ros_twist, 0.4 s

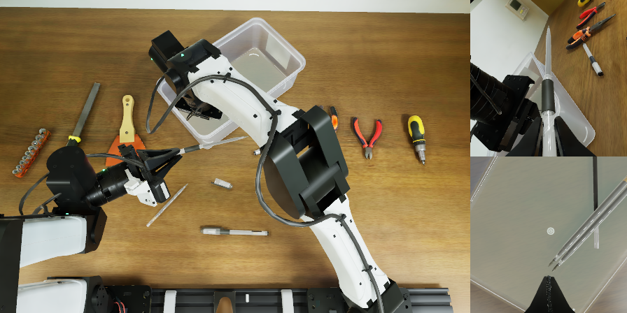R 418 55 61, 26 -7 -96, -29 -96 -1, 0. L 272 109 141, 51 -85 -14, -63 -25 -74, 9. Camera 39 -1 747, 36 -1 -93, 1 -100 1

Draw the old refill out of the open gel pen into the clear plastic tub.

right_twist: {linear: {x: -0.003, y: 0.003, z: -0.001}, angular: {x: -0.01, y: 0.00, z: 0.00}}
right_gripper: {position: 0.000}
left_twist: {linear: {x: 0.000, y: 0.000, z: 0.000}, angular: {x: 0.00, y: 0.00, z: 0.00}}
left_gripper: {position: 0.000}
